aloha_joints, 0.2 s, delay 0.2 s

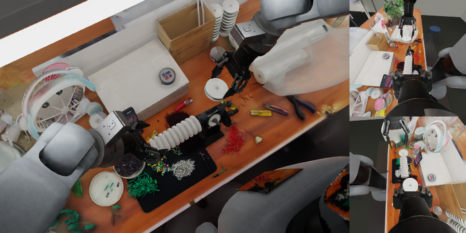R joints -99 -55 51 120 82 -16 -34, 358 -123 278, 3 39 -92, 100 -8 -1, 65. L joints -85 -37 137 -127 -78 14 32, 319 97 285, 4 -59 -80, -100 -10 2, 84. Camera 113 169 996, 31 -18 -93, -52 -86 0
[-1.483, -0.646, 2.391, -2.223, -1.369, 0.239, 0.560, 0.82, -1.734, -0.952, 0.882, 2.091, 1.428, -0.284, -0.588, 0.64]

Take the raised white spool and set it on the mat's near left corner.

[-1.299, -0.780, 2.092, -2.201, -1.523, 0.264, 0.456, 0.83, -1.843, -1.080, 1.069, 2.138, 1.527, -0.284, -0.474, 0.53]
